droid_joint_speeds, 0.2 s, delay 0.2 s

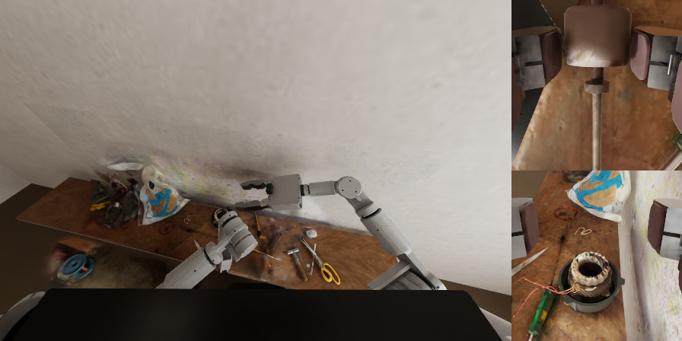R joints 122 -87 57 84 69 -61 129, 517 72 304, 17 91 -38, 98 -19 0, 101. L joints -86 -112 146 -88 21 114 -155, 303 177 17, -4 19 -98, 98 20 -1, 67. Torso joints 233. Base. Camera 62 1 960, 69 0 -73, 0 -100 0

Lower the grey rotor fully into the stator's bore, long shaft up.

[0.00, 0.00, 0.00, 0.00, 0.00, 0.00, 0.00, 0.00, 0.02, 0.02, 0.00, -0.02, -0.01, 0.00, 0.00, 0.56, 0.000, 0.000, 0.000, 0.00]
